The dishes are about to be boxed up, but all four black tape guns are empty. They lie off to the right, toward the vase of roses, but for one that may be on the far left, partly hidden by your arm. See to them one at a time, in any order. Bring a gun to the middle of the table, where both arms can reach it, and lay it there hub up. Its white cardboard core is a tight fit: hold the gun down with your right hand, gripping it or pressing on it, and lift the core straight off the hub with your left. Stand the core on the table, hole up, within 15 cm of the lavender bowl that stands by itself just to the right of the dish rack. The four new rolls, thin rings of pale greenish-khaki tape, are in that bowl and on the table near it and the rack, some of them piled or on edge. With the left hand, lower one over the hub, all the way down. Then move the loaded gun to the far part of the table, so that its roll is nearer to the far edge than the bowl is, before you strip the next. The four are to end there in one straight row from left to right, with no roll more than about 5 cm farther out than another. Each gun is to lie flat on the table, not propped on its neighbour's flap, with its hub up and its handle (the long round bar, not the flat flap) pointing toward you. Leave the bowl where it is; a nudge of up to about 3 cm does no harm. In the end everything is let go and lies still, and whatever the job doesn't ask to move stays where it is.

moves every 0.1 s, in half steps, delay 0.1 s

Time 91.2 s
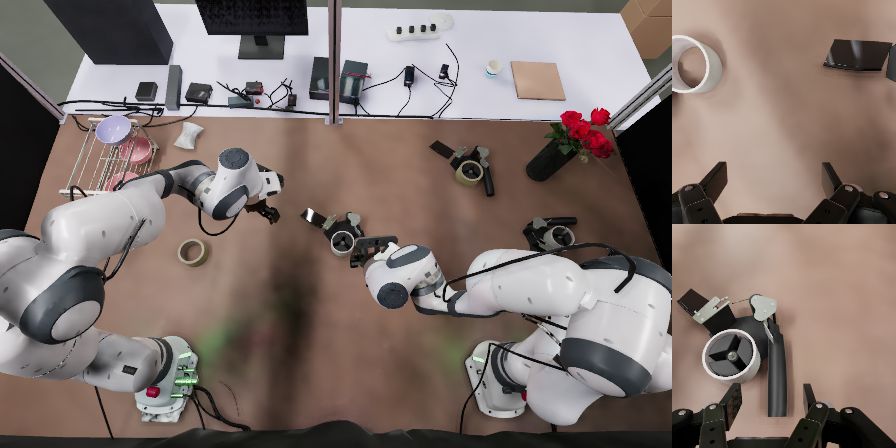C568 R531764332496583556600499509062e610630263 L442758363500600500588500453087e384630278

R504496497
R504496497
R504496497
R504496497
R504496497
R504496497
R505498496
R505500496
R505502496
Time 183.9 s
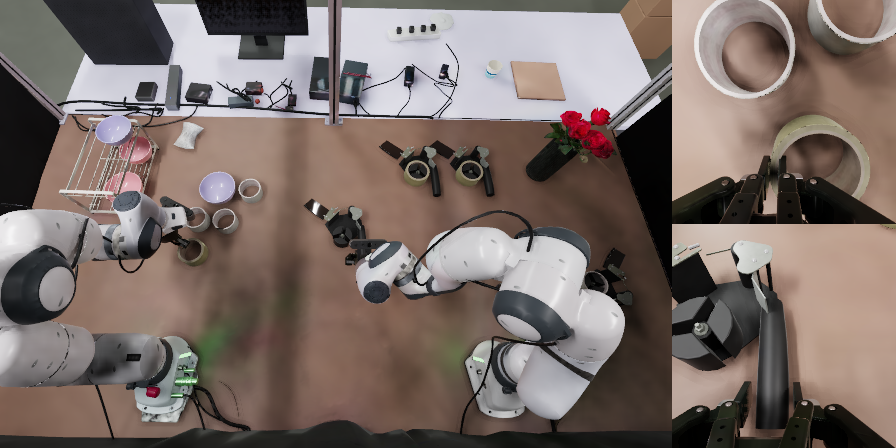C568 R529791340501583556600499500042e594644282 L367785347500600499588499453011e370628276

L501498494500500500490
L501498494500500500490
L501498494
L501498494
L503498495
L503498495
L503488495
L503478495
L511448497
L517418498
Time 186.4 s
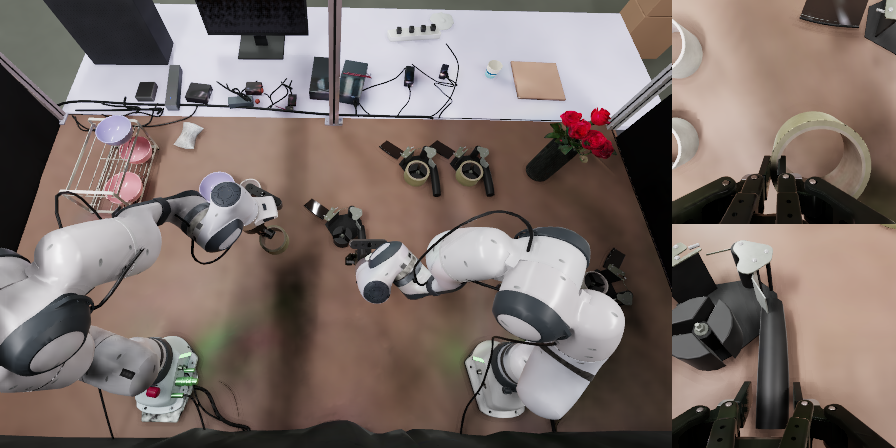C568 R529791340501583556600499500042e594644282 L446763350506599509587499451010e384628270

L703496549501494498490
L697496548503494499490
L690496549503494499490
L667500548502494501490
L647504548502492501490
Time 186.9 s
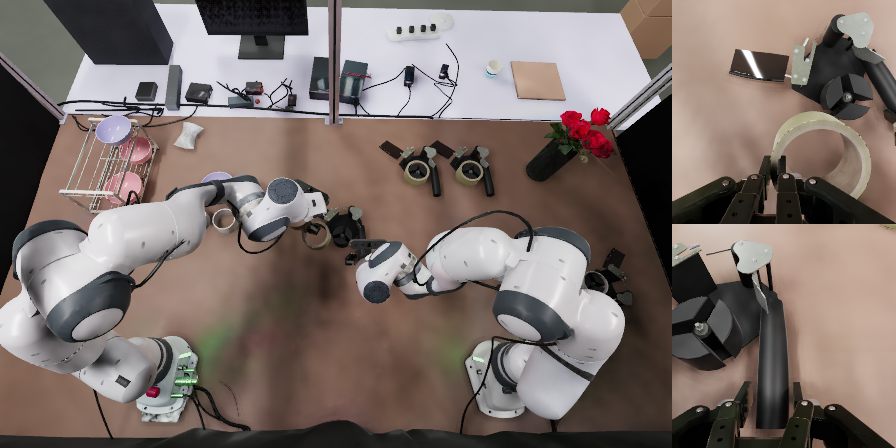C568 R529791340501583556600499500042e594644282 L482760353508599511586498450010e395635283

L611518547502492501490
L583530548504492502490
L551540544503492504490
L530542541503492504490
L517536536503492504490
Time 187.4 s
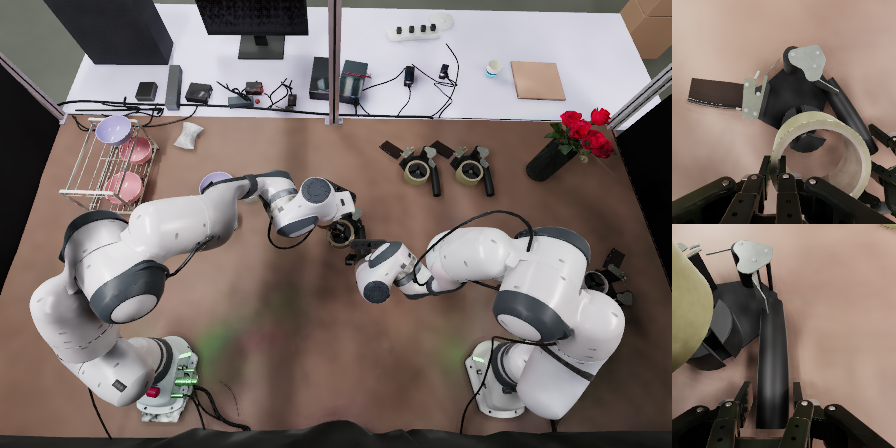C568 R529791340501583556600499500042e594644282 L499763355509599512586498449010e404643290

L511528534503492504490
L510516533504492502490e507524529
L511508531504492502490e504520525
L512504529503492499490
L512502529503492499490
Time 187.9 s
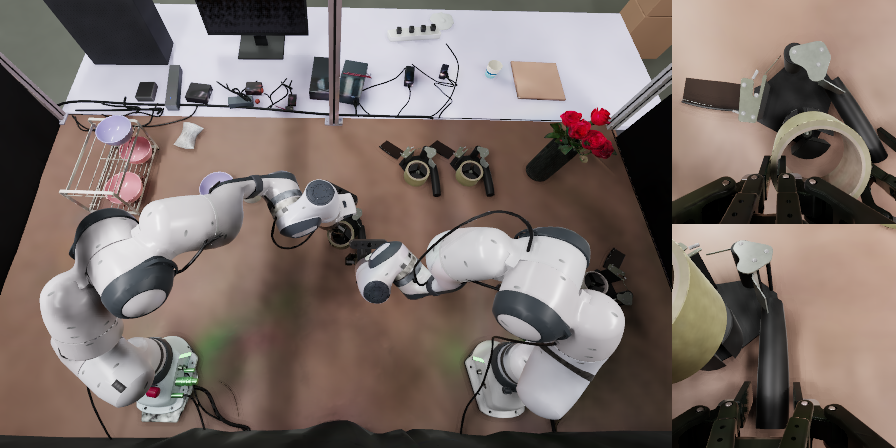C568 R529791340501583556600499500042e594644282 L500767356508599512586499450010e406645293

L512504529503492499490
L509504530503492499490
L509504525500492500490
L507504517
L504504509
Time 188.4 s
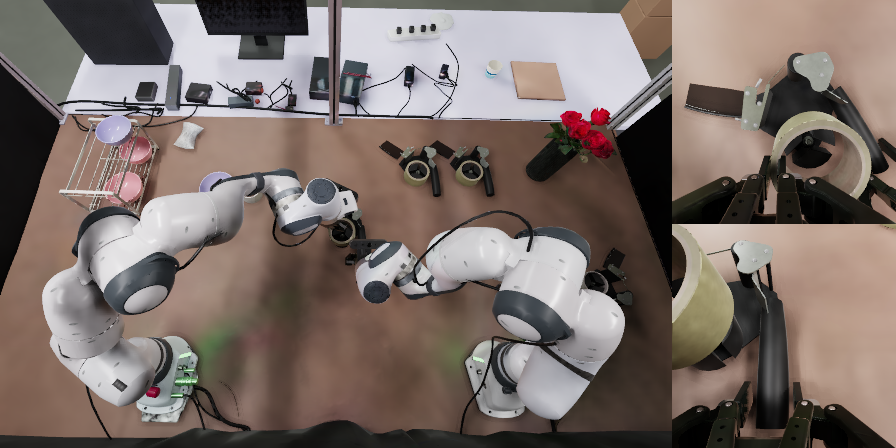C568 R529791340501583556600499500042e594644282 L501767359508599513588499452010e406646294

hold
L500498496
L498496495
L497496496
L495496497
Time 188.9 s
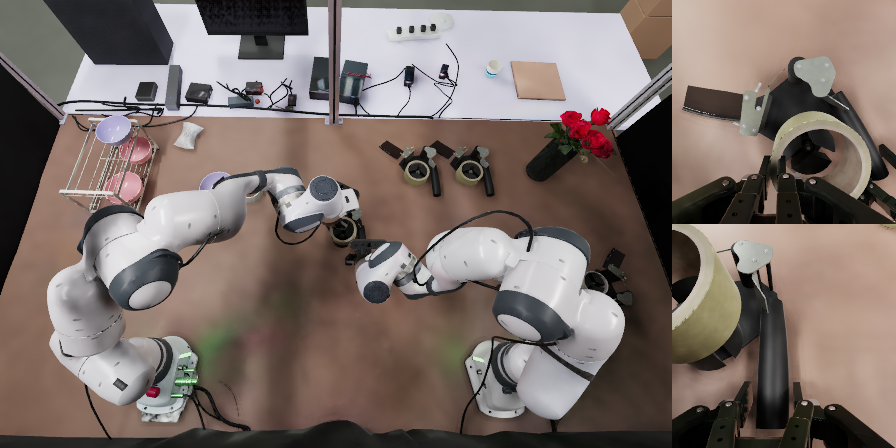C568 R529791340501583556600499500042e594644282 L502768360507599512588499453010e407648296

L495496497
L496496498
L496496498
L496496498
L496496498
L495496497
L494496494
L494498494
L492502493
L492510493
L492518493
L491526495
L495532497
L496538498
L502542501
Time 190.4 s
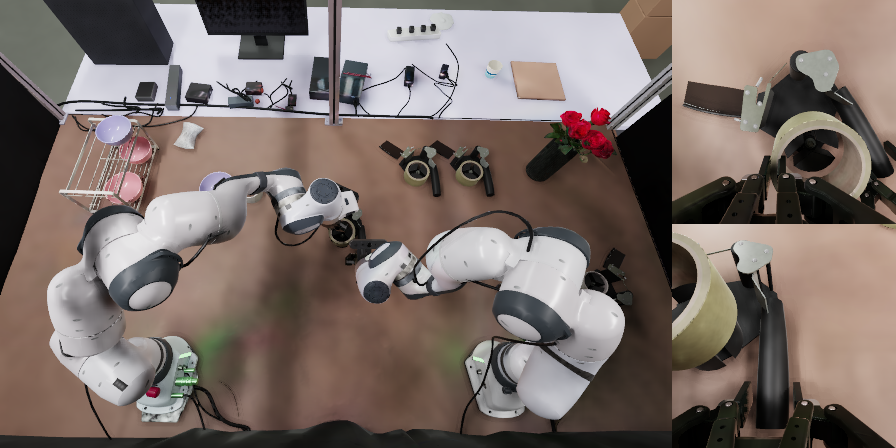C568 R529791340501583556600499500042e594644282 L500769359506599513588501453010e407648296

L506542501
L510542503
L511540504495500497490
L512538507491500500490
L513544509486500501490
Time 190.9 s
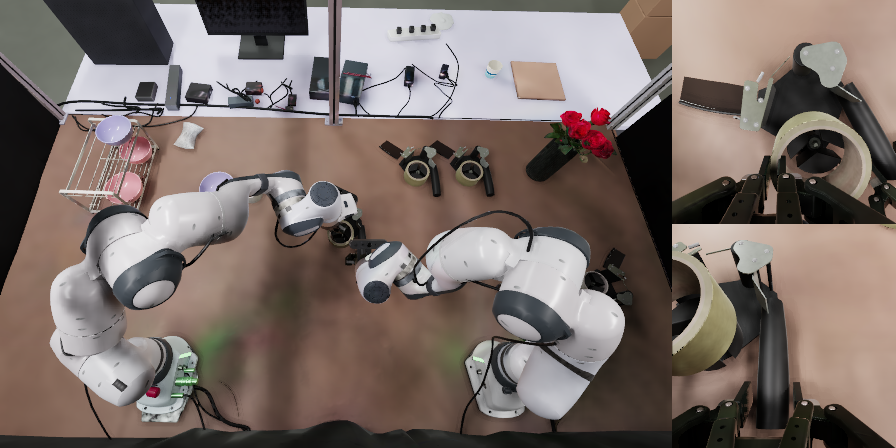C568 R529791340501583556600499500042e594644282 L500772358505599513588502453010e408649296

L515552510479500505490
L517558511476502507490
L518564512474502506490
L519562511476502503490
L520560509478502499490
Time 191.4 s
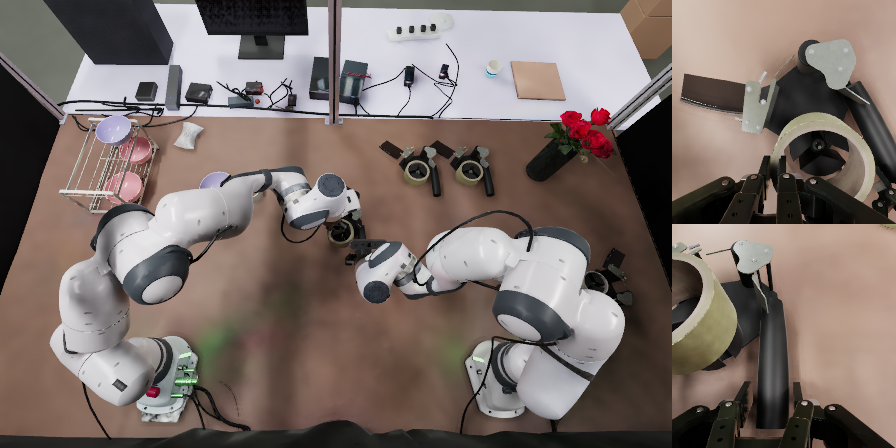C568 R529791340501583556600499500042e594644282 L500774360499600506589503455011e410653299

L517556502480504498490
L514544499486504497490
L514528499489504496490
L514516499489504494490
L514510499491504495516
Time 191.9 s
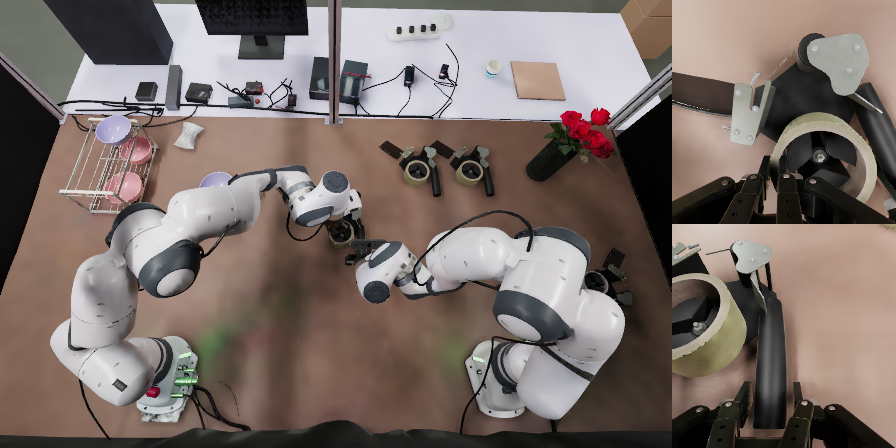C568 R529791340501583556600499500042e594644282 L500780361497600501589503455011e412658303

L512510500491504495516
L509510500495502497516
L505510498496502498506
L501510498
L499506497
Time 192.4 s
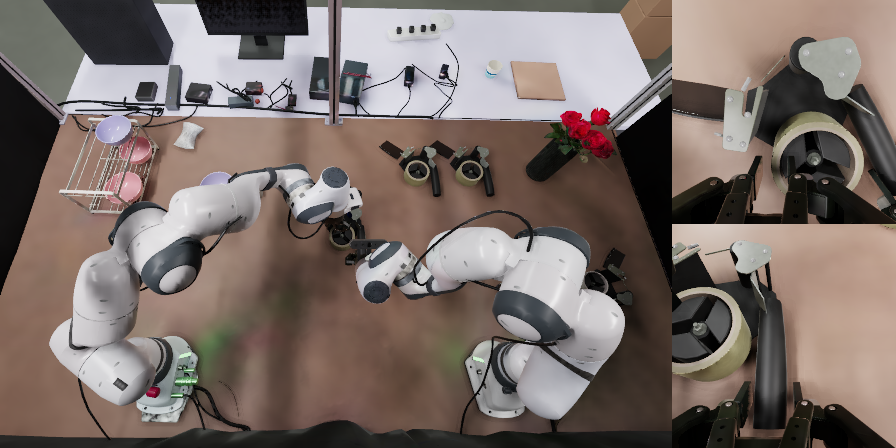C568 R529791340501583556600499500042e594644282 L502781361500600497588499453026e412660304

hold
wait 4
L498490499
L498484499
L498452499
L496420498
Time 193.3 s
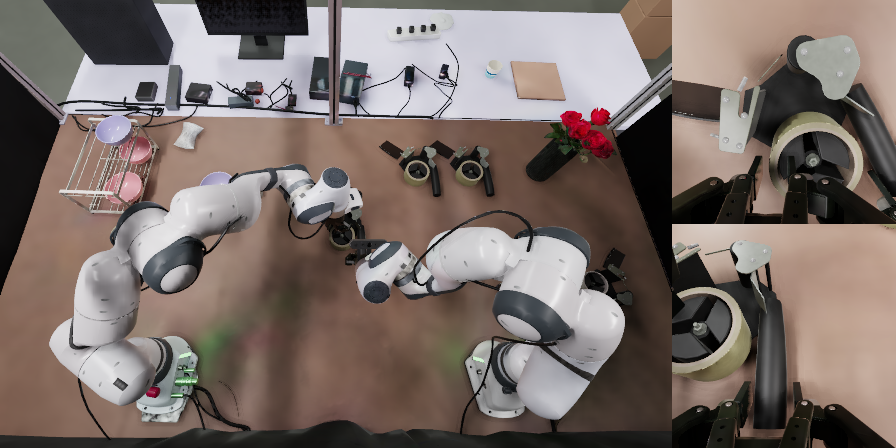C568 R529791340501583556600499500042e594644282 L502781361500600497588499453026e412660304

L485388499
R500498500 L471368498
R502488501497500501500 L437384498
R502478501496500500500 L408410498
R501468510484498500500 L358452493503500504540
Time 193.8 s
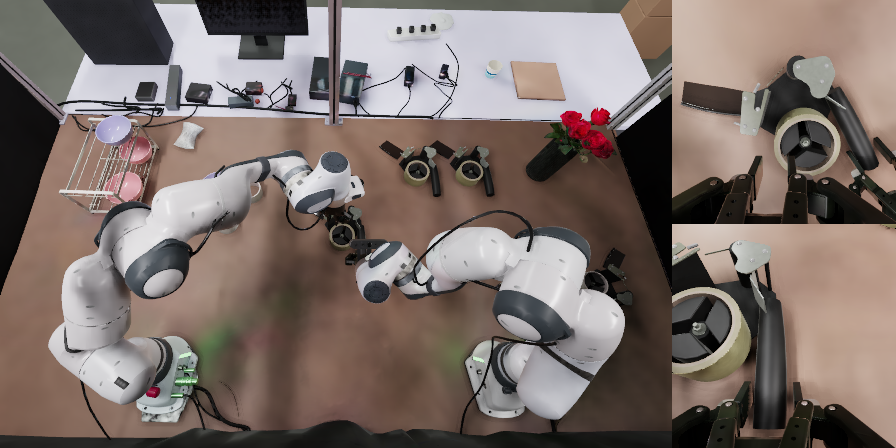C568 R530791340501583555600499499042e595643282 L500761363501600497588497453026e406652300

R499460518472496501500 L319482490503500504540
R500464541458496502500 L288496487504500502540
R502474556453496502500 L272498488506498501540
R500484550464496503500 L328496481506498501533
R495496552466496504500 L339492478506498501520
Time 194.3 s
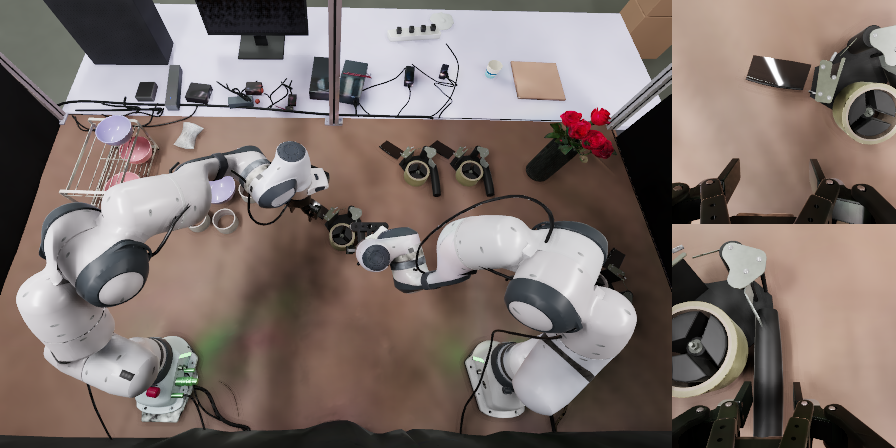C568 R531785346502594533600498500042e602642286 L468760365500600496588498453081e393640293

R489506549466498504500 L347490476507500499507
R485518540472498501500 L363492480507500499500
R485524535480498498500 L370492484509500500500
R485534519489498499500 L406490485508498502500
R484540505494498499500 L438490484508498502500
